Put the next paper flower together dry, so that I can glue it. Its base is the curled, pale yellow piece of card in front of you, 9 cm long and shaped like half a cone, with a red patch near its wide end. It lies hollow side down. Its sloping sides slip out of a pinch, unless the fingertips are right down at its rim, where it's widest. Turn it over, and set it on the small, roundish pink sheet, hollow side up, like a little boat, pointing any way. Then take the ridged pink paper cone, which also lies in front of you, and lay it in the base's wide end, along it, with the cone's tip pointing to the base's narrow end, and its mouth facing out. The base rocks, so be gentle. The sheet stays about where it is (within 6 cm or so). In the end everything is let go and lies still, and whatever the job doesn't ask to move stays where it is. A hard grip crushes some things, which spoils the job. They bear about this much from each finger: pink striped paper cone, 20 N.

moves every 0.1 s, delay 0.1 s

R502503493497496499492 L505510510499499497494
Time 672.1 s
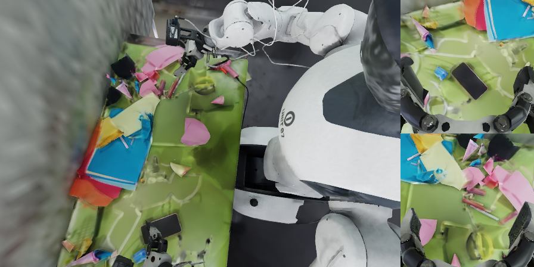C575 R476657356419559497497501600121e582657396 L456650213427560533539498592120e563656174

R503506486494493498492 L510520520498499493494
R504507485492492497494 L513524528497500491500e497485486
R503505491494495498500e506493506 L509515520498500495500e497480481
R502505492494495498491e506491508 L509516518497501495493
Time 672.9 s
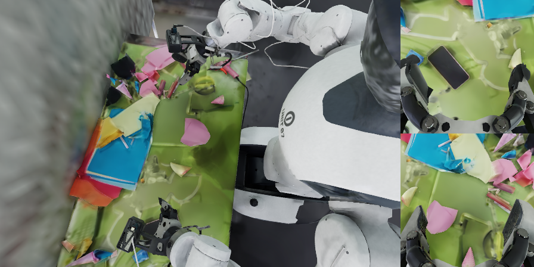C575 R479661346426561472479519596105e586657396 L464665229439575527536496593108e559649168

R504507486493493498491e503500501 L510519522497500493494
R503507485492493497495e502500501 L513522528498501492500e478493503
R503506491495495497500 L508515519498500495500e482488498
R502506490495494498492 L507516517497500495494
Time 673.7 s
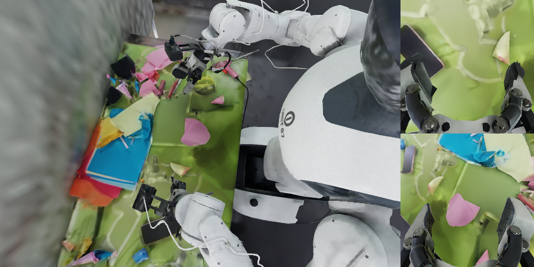C575 R482665335438558447462537585089e586660394 L473681246454587519532496595097e544646172

R504506485493492497492 L509520520497499493494
R504507484492492497495 L513524526497499491500
R503505489494495498500e499500500 L508515519498500495500e481495510
R504506487494493498491e497499500 L507516518498500494493e480492510
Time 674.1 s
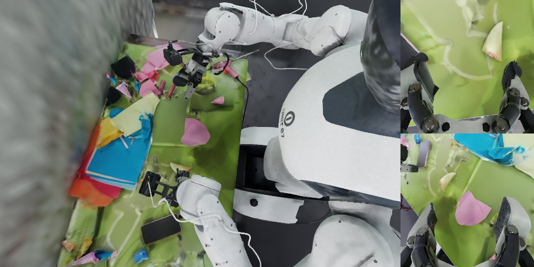C575 R484667330445554436456546577081e585662392 L477689254463591516531496595092e537648178

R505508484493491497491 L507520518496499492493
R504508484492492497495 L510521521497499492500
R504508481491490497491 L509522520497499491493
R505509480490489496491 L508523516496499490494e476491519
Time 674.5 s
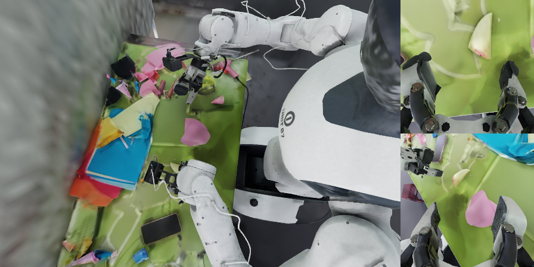C575 R486670323456548424448555565072e583663391 L481697262473596512529496596084e530647184

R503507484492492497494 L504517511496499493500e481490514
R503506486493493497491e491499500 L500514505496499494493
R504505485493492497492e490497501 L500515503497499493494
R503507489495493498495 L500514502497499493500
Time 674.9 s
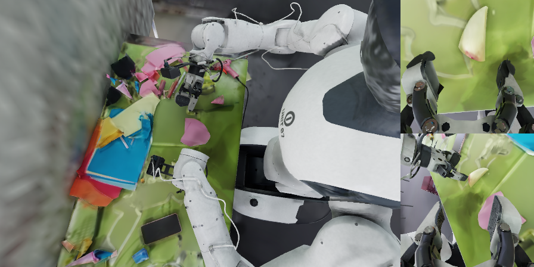C575 R488672317468540414444565551060e580664388 L483705266485599507527497596076e523644190

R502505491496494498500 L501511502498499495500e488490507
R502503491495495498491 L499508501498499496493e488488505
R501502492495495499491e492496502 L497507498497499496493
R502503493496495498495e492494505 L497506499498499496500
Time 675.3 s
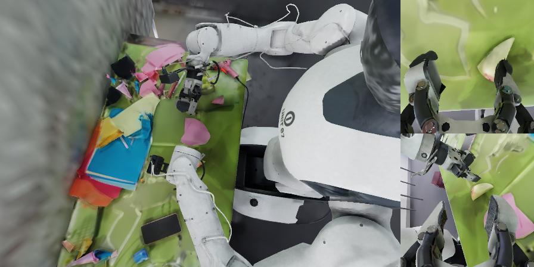C575 R489674313476534409441570541052e577664387 L484709267493600504526498597070e520642193

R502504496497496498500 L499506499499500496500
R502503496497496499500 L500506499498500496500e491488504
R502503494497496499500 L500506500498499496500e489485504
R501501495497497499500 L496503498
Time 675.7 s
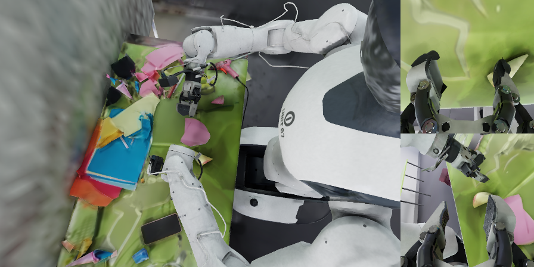C575 R490675311482530406440573534049e574663388 L484712267500600502525498597067e517640196

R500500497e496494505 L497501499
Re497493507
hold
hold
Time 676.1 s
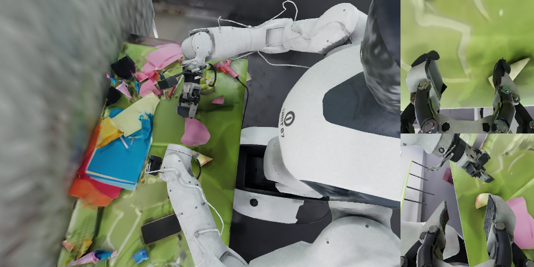C575 R490675310485528405440574531049e573662388 L484712267500600501525499597067e516639196

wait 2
L513496506500502500500
L526492512501505499500
L525492512501505499500
L522495510501505500500e494490500
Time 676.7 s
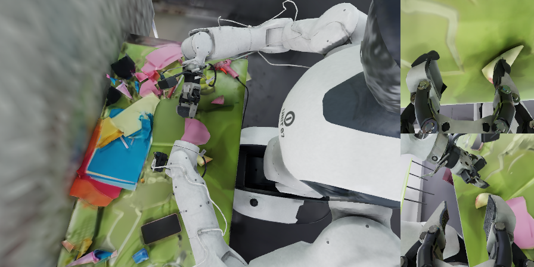C575 R490675310485528405440574531049e573662388 L489710270501600502528498596067e516638196

L523498511501506500500e493489501
L516499506500505501500
L514501506500504500500
L514502507501504500500
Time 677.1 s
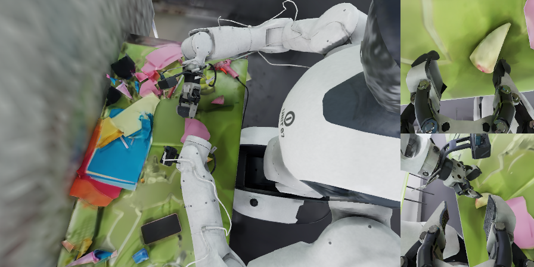C575 R490675310485528405440574531049e573662389 L497710273501600502534497594067e514636197

L515503507501504499500e499499502
L510502505501503499500e497496502
L508502504501503500500e496494502
L505501503500503500500
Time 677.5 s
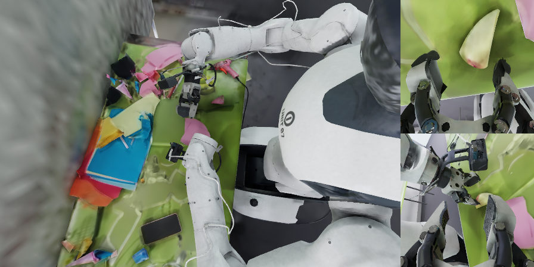C575 R490675310485528405440574531049e573662389 L502711276502600504539496592067e514637198

L506501502500503500500
L506501502
L506502502501502500500
L507503503500503499500e496493502
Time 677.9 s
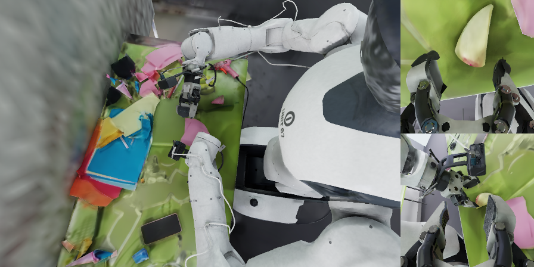C575 R490675310485528405440574531049e573662389 L504711277502600504542495591067e514636198

L505502502e495491502
hold
hold
hold
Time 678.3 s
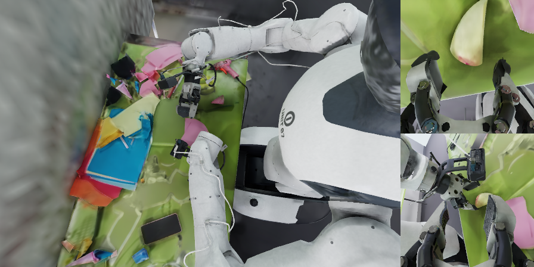C575 R490675310485528405440574531049e573662389 L505712278503600504544495590067e513634199

hold
L500502500
L499505500500499500500
L499506500
L501505500
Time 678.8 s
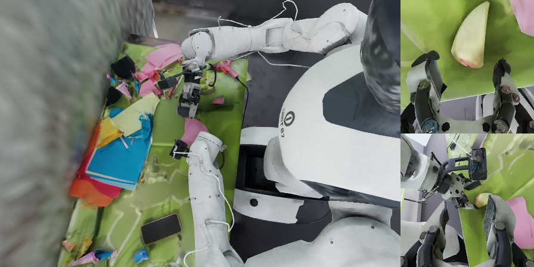C575 R490675310485528405440574531049e573662389 L505713277502600504543495590067e513635199

L501505501
L501506501501499500500
L501506501
L501504500e498498501
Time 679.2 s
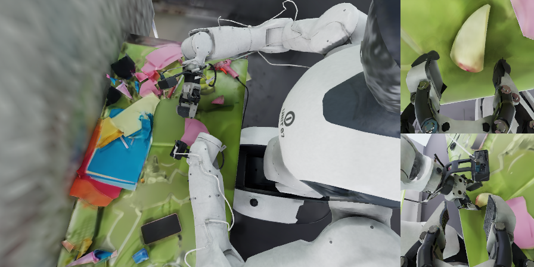C575 R490675310485528405440574531049e573662389 L505715278502600505542495590067e513636199

L500504500e498497502
L499505499
L500506500
L501505500
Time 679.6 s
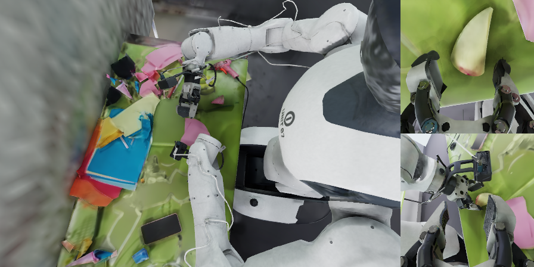C575 R490675310485528405440574531049e573662389 L504716278502600505542495591067e513636199

L502504500
L501503500
L501503500
L501504500
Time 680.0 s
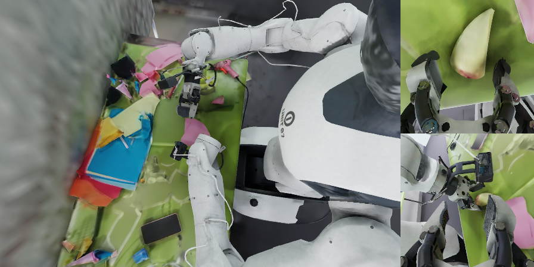C575 R490675310485528405440574531049e573662389 L504718278502600505542495591067e513636199

L502504500
L502504500
L501503501
L500500500
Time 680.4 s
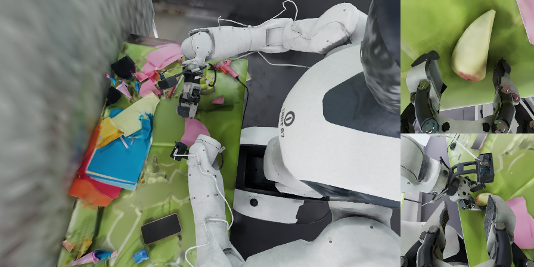C575 R490675310485528405440574531049e573662389 L504718278502600505542495591068e513637199

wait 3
L500500500500500500469
L500500500500500500469
L501501500500500500481
L502501500500500500493
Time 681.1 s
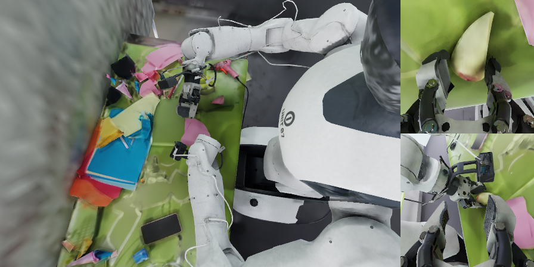C575 R490675310485528405440574531049e573662389 L504718278502600505542495591045e513637200

L502501500500500500493
L501501500500500500493
hold
hold
L502501500
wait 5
L501497500
L501492500
L501484500
L499477500
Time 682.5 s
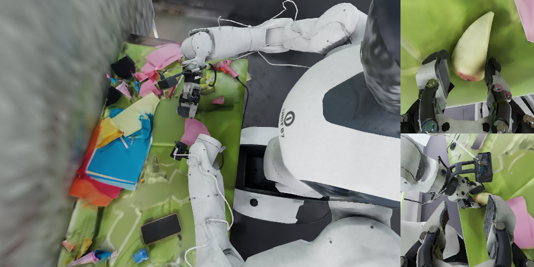C575 R490675310485528405440574531049e573662389 L505716277502600505542495591045e513636199

L498484501
L497493502
L502499501
L501499501e497495501
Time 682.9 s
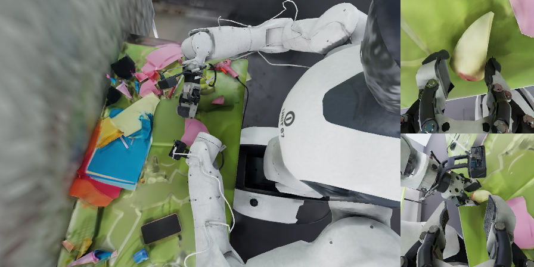C575 R490675310485528405440574531049e573662389 L504712277502600505542495591045e513635198

L501499501e496492501
L498499500
hold
L503500502e497495501
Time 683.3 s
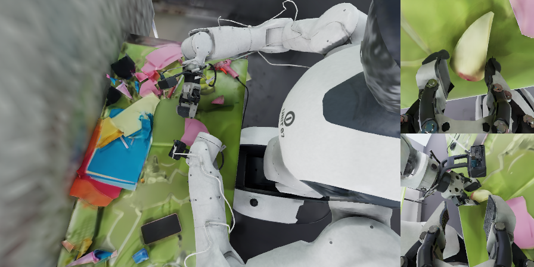C575 R490675310485528405440574531049e573662389 L504712277501600505542495591045e513635198

Le495491501
Le495491501
Le495491501
Le495491501
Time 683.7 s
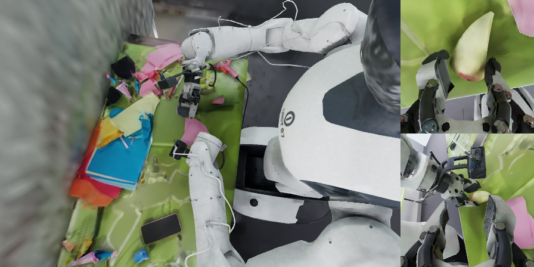C575 R490675310485528405440574531049e573662389 L504712278502600505542495591045e514636198

Le495491501
Le495491501
R502500497499499500500 L500493501508500497490
R503500493497498500500 L500486503516501495490
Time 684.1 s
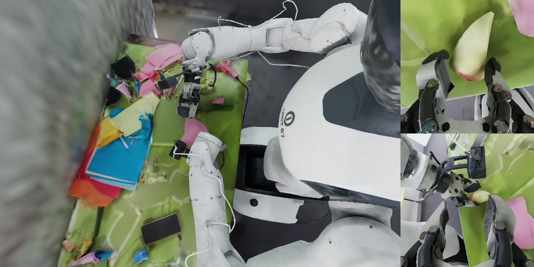C575 R490675310485528405440574531049e573662388 L505711278503600507542492590045e515637197

R504500491497498500500 L498484502518500496490
R505500490497498500500 L499484502518500496490
R504500491496498500500e498498502 L499485502518500495490
R504500491496497499500e497497502 L498485501518500495490
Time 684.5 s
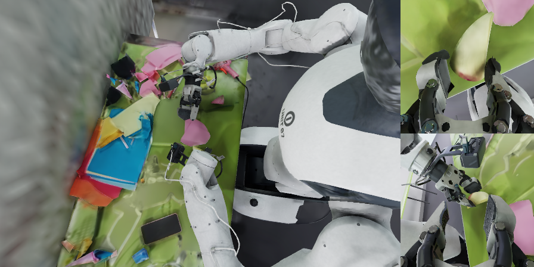C575 R492674307487523404439575526049e572663387 L505704280510594533542466584044e523639186

R504501494498497499500 L498485501519500495490
R503499494497498500500 L498485502519500495490
R503499493496498500500 L498485502518500495490
R503500492496498500500 L497485501517500495490
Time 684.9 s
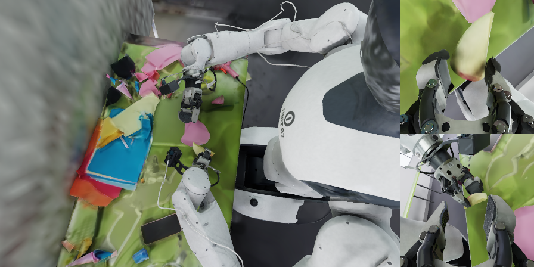C575 R493674305490519402439576521049e571663387 L505697282518580557540441570044e531640177

R504501493496498500500 L497486501517500495504
R504500493496498500500e497498501 L496487502518500496500
R503501494497498499500e496497502 L496487503518500495490
R503501495498498500500 L496487504517500495490
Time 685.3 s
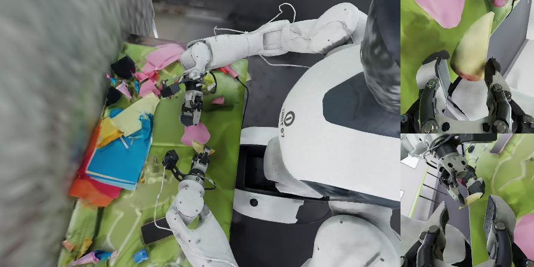C575 R494674302493513401438577515049e571663386 L504690284524560576537422550044e536642174

R502500495497498500500 L496488505517500495504
R502499494496497500500 L497489507518500495500
R502500496 L497495503510500497490
R501500497498499500500 L498496503510500497490
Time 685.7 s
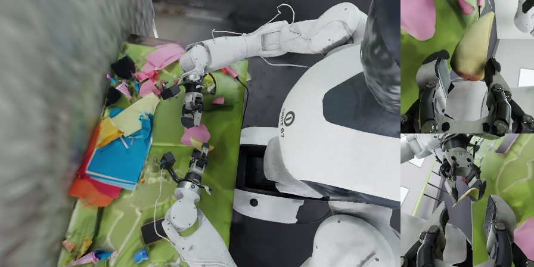C575 R495674301495509401438578510049e570663386 L504685286528538588531410529044e539645175

R502499496498499500500 L498492505514500496504e506515510
R502500496498498500500e496497502 L498497503510500496500e506514509
R502500496498498500500e496496503 L497497503510500497490
R501501498499499499500 L498495503511500497490
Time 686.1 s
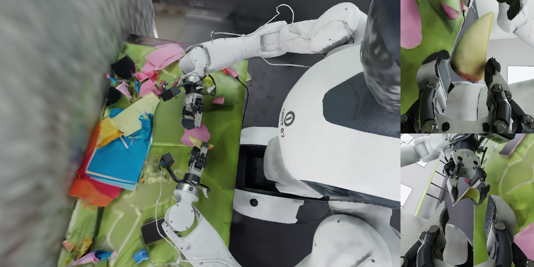C575 R495674300497506400437578507049e569663385 L503682288530522593527405513044e540650178

R501500498498499500500 L498497503511500496504
L498499501507500498500
R501500497498499500500 L498499501508500498490
R502499496497498500500 L498495502512500497490
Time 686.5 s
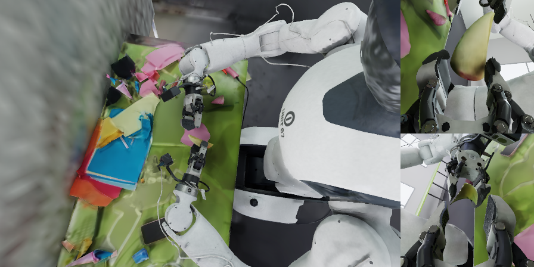C575 R496674299498504400437578505049e568663385 L503680289532507595524403499044e541653181

R502500496 L498498503511500496504
R501500497 L499501501505500498500
L499502500501500500490
hold
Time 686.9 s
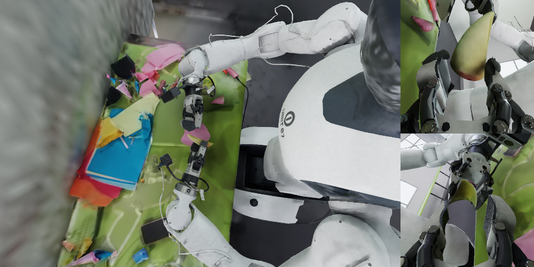C575 R496674299499502400437578502049e568663385 L503679290532495595520403488044e541656185

L499500499500500500504
hold
L498500499500499500490
hold
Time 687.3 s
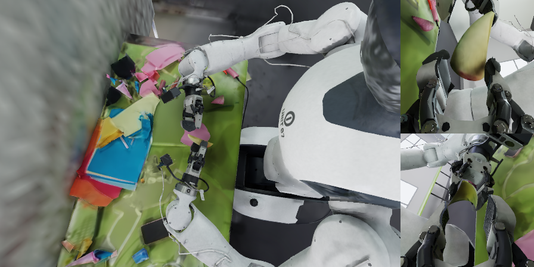C575 R496674299500502400437578502049e568663384 L503679290532495595521403488044e541656185

L499500499500500500504
L500500500
L500500500500500500490
hold
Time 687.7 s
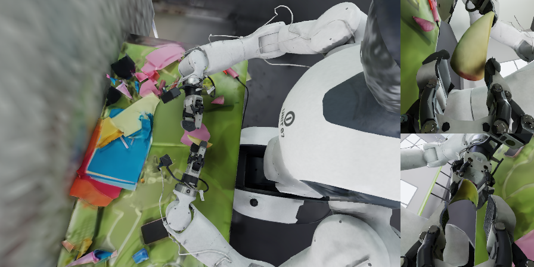C575 R496674298500502400437578502049e568664384 L502679290532495595520403488044e541656185

L500500500500500500504
R501500493
R503501487500501501500 L500500500500500500490
R503500489
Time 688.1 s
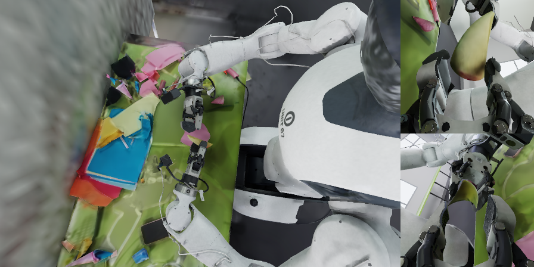C575 R496674297499502400437577502049e568664384 L502679290532495595520403488044e541656185

R503501491 L500500500500500500504
R501500491
R501500491 L500500500500500500490
R500500494
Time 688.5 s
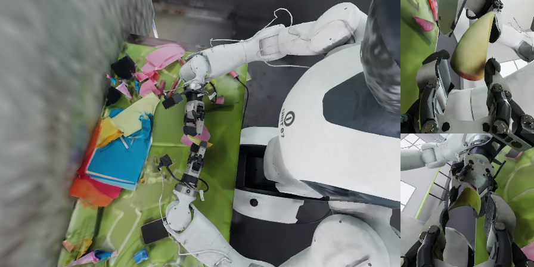C575 R497674293499502400436577502049e568665383 L502679290532495595520403488044e541656185

R500501495 L500500500500500500504
R500501494
R500500493 L500500500500500500490
R500500494
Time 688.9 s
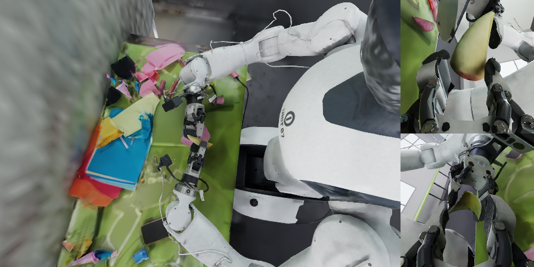C575 R497674290499502400436577502049e568666381 L502679290532495595520403488044e541656185

R500500497500501500469 L500500500500500500504
R500500499500501500469
R500500500500500500481 L500500500500500500490
R499501501500500499487
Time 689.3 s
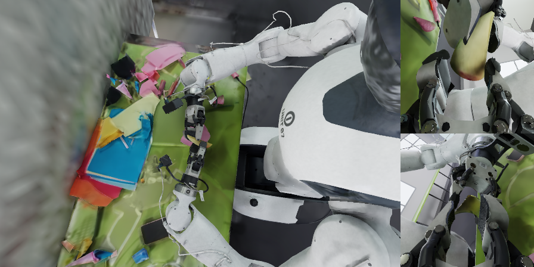C575 R497674289499502400436577502032e568666381 L502679290532495595521403488044e541656185

R499501501500500499487 L501499501500500500504
R499501501500501500487
hold
hold
